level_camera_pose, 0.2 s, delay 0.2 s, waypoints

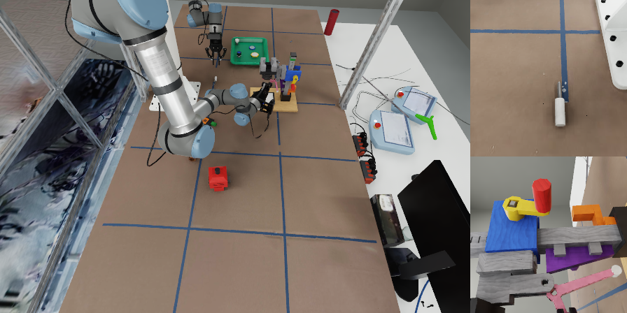R 201 867 1075, 52 1 85, -2 100 0, 8. L -110 933 1367, -1 86 -50, -100 2 5, 34. Camera 1005, 1 82 57, 100 -1 0
R550717519552501585498600500008 L472733592499586450400502505034

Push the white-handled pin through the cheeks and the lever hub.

R552715519553500585498600501000 L472733592499586449400502505034
